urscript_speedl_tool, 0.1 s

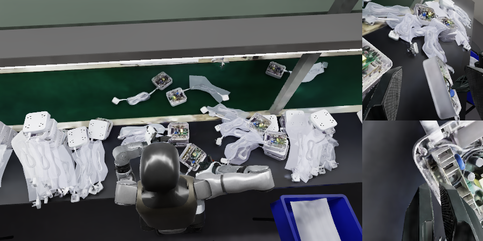R 79 983 321, -55 71 44, -33 -67 66, 8. L -54 880 400, 91 22 34, 41 -49 -77, 56. Camera 1075, -1 87 50, 100 1 0

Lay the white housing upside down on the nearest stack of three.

speedl(in_tool([0.011, 0.008, 0.008, -0.16, -0.02, 0.02]), a=5) # right
rq_move(255) # right
speedl(in_tool([0.001, 0.014, 0.011, -0.02, -0.01, -0.10]), a=5) # left
rq_move(83) # left
